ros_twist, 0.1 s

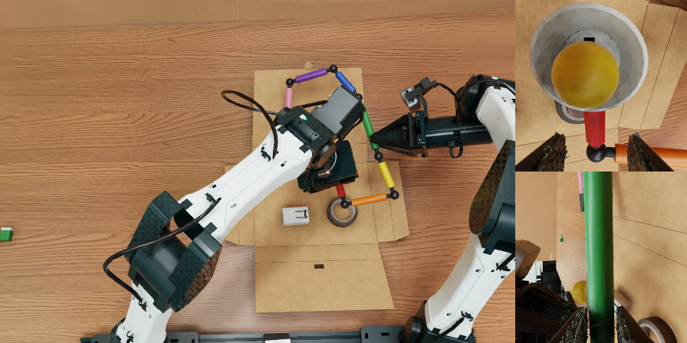R 371 -200 131, 9 91 -40, 13 -41 -90, 13. L 294 -116 118, -1 -39 -92, 12 -91 39, 33. Camera 20 33 895, 36 0 -93, -3 -100 -1

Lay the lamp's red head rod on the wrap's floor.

right_twist: {linear: {x: -0.005, y: 0.001, z: -0.005}, angular: {x: 0.01, y: 0.02, z: 0.03}}
right_gripper: {position: 0.000}
left_twist: {linear: {x: 0.000, y: 0.000, z: 0.000}, angular: {x: 0.00, y: 0.00, z: 0.00}}
left_gripper: {position: 0.034}
